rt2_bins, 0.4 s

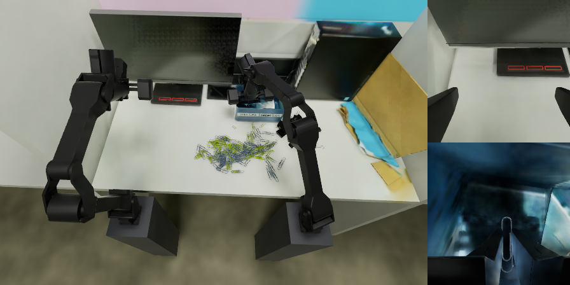R 488 -108 46, 26 3 -97, 16 -99 1, 6. L 353 313 262, 74 2 -67, 1 -100 -2, 86. Camera -181 14 830, 51 2 -86, 4 -100 0

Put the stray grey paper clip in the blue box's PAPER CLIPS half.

0 128 128 128 128 127 128 197 128 128 128 128 128 128 0
